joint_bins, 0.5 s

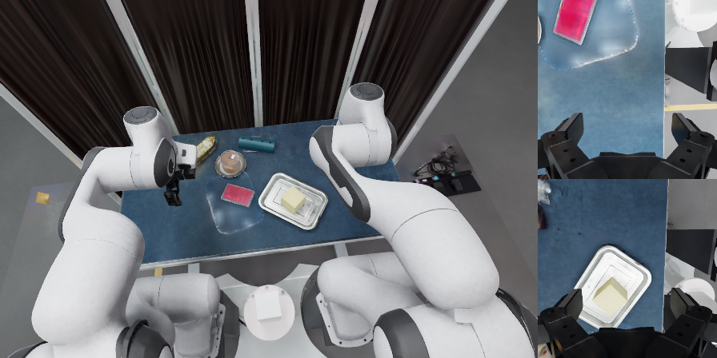R joints 0 -41 0 -153 -1 112 44, 329 -252 322, -1 -2 -100, -100 -1 1, 85. L joints 0 -40 -1 -154 1 112 45, 319 247 305, -5 3 -100, -100 2 5, 85. Camera -118 -2 1110, 49 -3 -87, -10 -100 -2

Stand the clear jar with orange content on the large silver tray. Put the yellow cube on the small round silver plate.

142 144 130 116 131 157 108 255 123 156 149 126 99 168 145 255
